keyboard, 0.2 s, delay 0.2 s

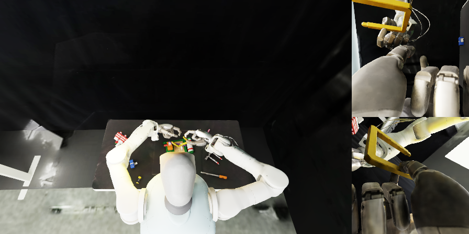R 79 1005 472, -94 28 -21, 23 3 -97, 8, tips -33 -88 197, -29 -100 196, -18 -76 102, 2 -77 94, 20 -85 82. L 32 1101 548, 73 -4 -68, 57 58 58, 20, tips -44 85 194, -43 112 194, -20 77 100, 0 79 94, 18 86 83. Camera 1366, 1 84 54, 100 -1 0

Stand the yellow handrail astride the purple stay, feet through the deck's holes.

R> d19 r18 w3 k14 e4 j6 x8 L> z2
